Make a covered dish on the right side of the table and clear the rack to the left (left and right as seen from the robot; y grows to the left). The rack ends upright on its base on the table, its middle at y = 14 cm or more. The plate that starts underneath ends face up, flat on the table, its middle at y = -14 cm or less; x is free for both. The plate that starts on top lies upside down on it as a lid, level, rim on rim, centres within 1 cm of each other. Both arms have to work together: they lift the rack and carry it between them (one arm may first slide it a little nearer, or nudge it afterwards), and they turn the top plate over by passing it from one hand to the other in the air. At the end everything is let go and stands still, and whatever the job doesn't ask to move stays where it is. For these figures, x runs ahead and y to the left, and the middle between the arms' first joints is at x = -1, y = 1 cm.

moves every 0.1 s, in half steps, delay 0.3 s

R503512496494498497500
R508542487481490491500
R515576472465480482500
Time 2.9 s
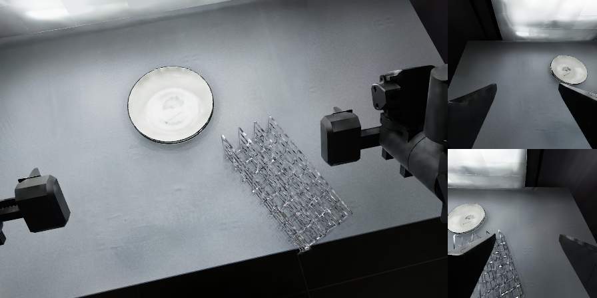C569 R552623314487566574598499518087 L427622288483563576598500521087

R520600453451472479500
R522610433442466482500
R522602421439462489500
R517586414440462498500
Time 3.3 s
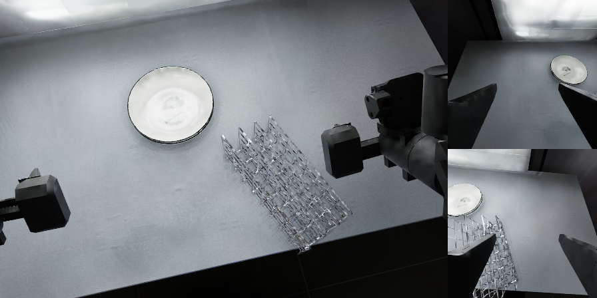C569 R555635309487581557595494530086 L428622288484563576598500521087

R510564419448466505500
R505542434460476507500
R503522460477486506500
R501508484491494503500
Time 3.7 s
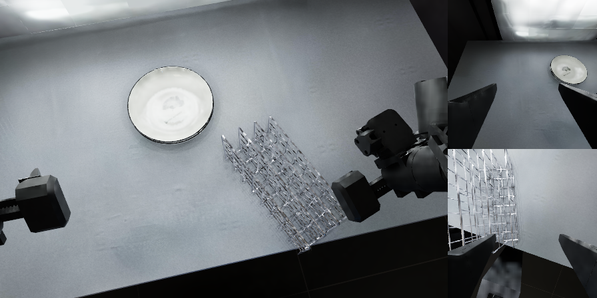C569 R559652293481597516584508554086 L428622288484563576598500521087

R499500496
hold
hold
hold
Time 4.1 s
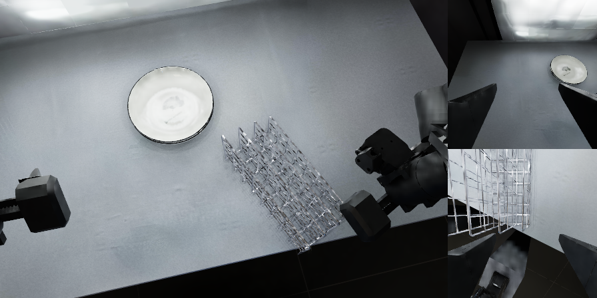C569 R560655288477597505580516558086 L428622288484563576598500521087

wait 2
L504500503
L514504511499500494500
L529508519498498486500
L546512528498496479500
L561516535496496475500
L574520539493494472500
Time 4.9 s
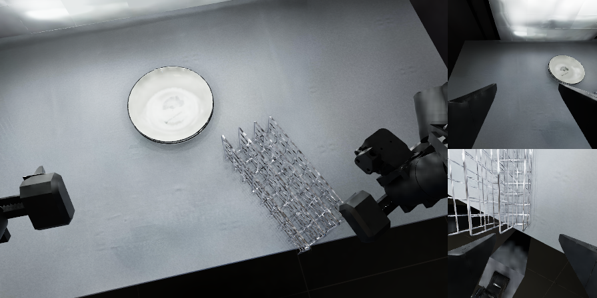C569 R560655288477597505580516558086 L431623290487564575598496521087

L590520542493494468500
L599526540489492468500
L610528535490490466500
L618530531487490467500
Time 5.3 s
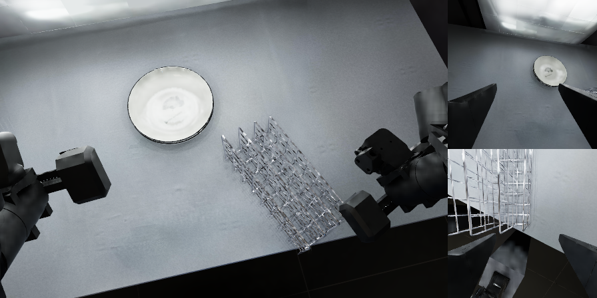C569 R560655288477597505580516558086 L446626297496569572595479525087

L622536521485490469500
L624536513485488471500
L621536505484488473500
L616536498486488477500
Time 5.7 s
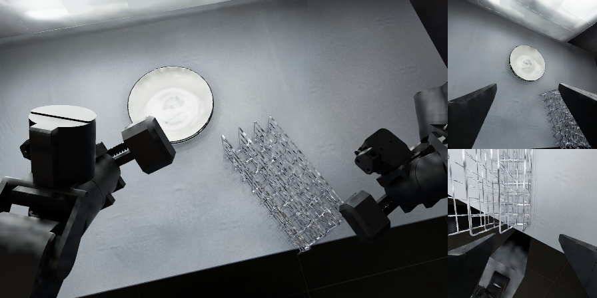C569 R560655288477597505580516558086 L469633303508575566586461533087

L607532492487490480500
L593530490489490484500
L575524489490492488500
L555518489492494490500
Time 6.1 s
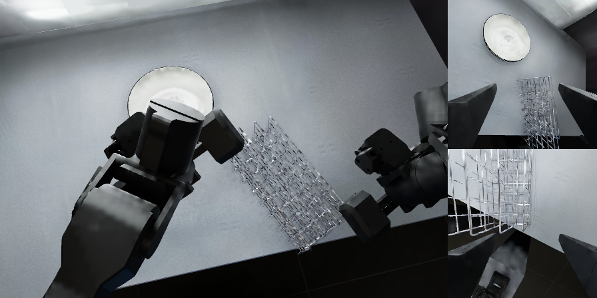C569 R560655288477597505580516558086 L493640303515579559576452544087

L532512491495496495500
L513506498
hold
hold
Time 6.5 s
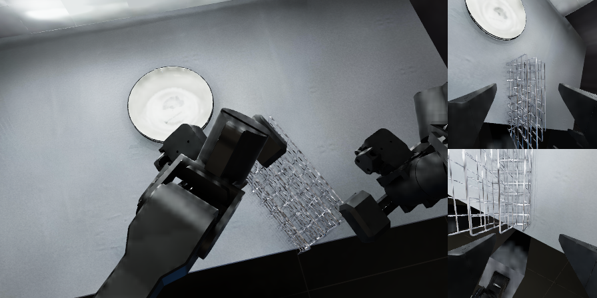C569 R560655288477597505580516558086 L505644300518581555570450551087

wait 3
R498506500498500500492 L500502502500500500492
R498510502500502500492 L501504504500500500492
R494516499500502500485 L501506506500500500487
R494518499500502500490 L503506509500500500486
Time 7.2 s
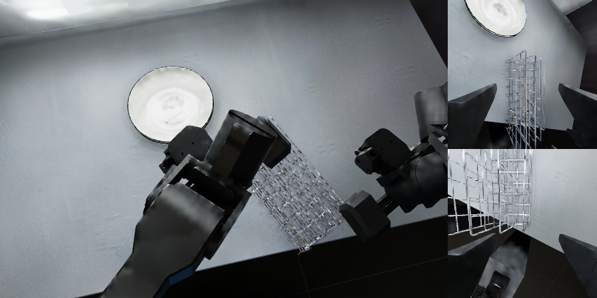C569 R560655288477597505580516558081 L505644301518581555570450551078

R492518499500500500480 L503508509500500500482
R492520501500500500495 L503510507500500500493
R492518501500500502478 L501510508500500500480
R494518499500502500495 L501510508500500500494
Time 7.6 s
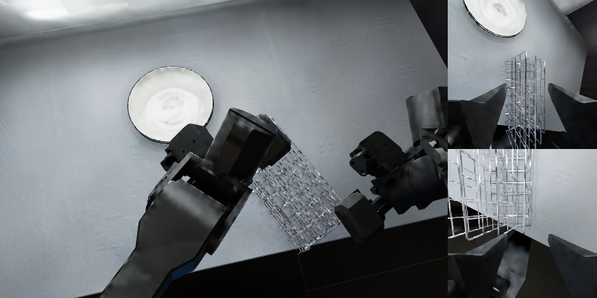C569 R558658288477597505581516557060 L506646302518581555570450551058

R492522499500502500481 L503512509500500500481
R490524500 L504514511
R492528501500500500491 L504520515498500500491
R492528501500500500505 L505522517
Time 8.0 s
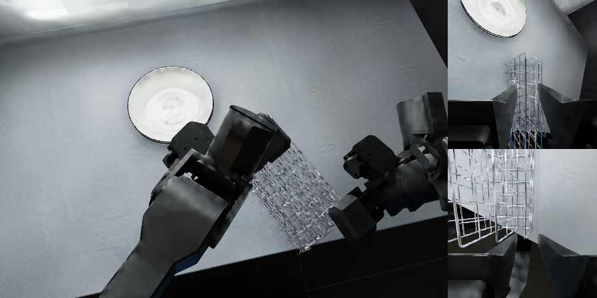C569 R557663288477597505581516556035 L506647304518581556570450551032

R492526499 L504520515
R494524501 L504520513
R494524501 L504520513
R496514501500500500475 L503512509500500500479
